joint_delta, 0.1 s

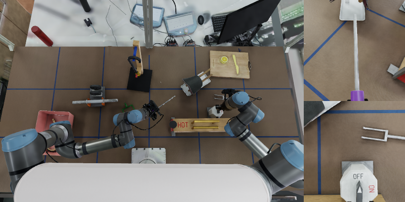R joints 56 -99 121 -84 125 44, 387 -525 183, -1 -1 -100, -1 -100 1, 30. L joints -21 -130 -99 -112 -92 -25, 386 -43 153, 28 -39 -88, -82 -58 0, 21. Camera 146 -32 1460, 23 0 -97, -1 -100 0

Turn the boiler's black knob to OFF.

R502501499501500496501 L500500500500500500480
